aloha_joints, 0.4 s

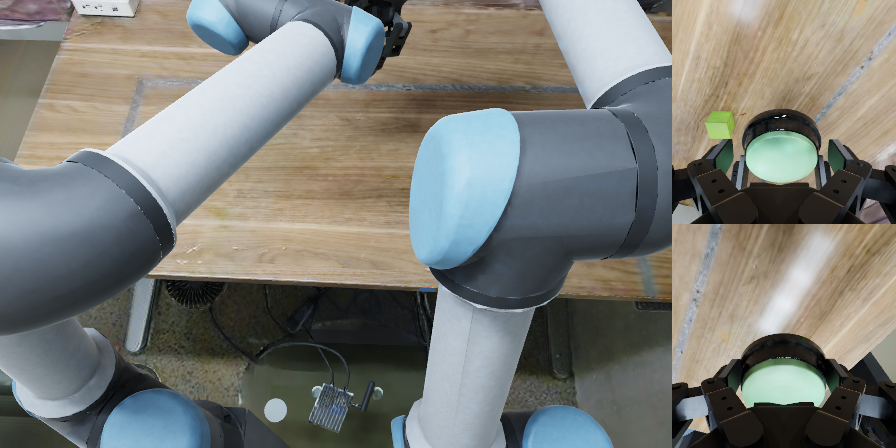R joints -175 -65 73 -89 -72 63, 610 7 269, -17 29 -94, -87 -50 0, 73. L joints -207 -80 97 -124 -101 -149, 587 45 288, 17 -30 -94, 87 50 0, 85. Camera -46 26 914, 45 2 -89, 4 -100 0
[-3.616, -1.401, 1.690, -2.161, -1.758, -2.598, 1.00, -3.061, -1.143, 1.273, -1.547, -1.263, 1.100, 0.86]

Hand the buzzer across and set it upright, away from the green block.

[-3.621, -1.387, 1.699, -2.181, -1.757, -2.602, 1.00, -3.061, -1.142, 1.273, -1.547, -1.263, 1.100, 0.39]
